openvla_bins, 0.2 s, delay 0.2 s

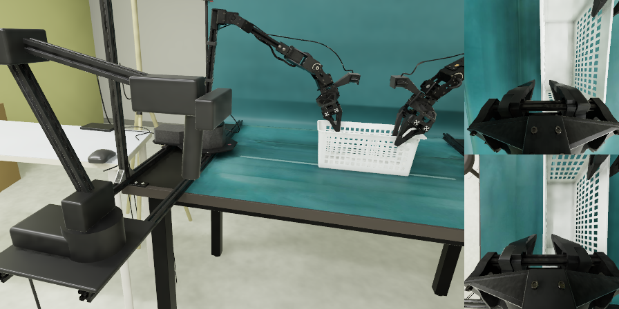R 475 -46 943, -49 78 40, 22 -33 92, 31. L 355 -96 1101, 43 88 21, -23 33 -91, 32. Camera 398, 1 -94 -35

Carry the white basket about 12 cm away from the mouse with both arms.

128 128 128 128 128 128 138 128 128 128 128 128 128 141
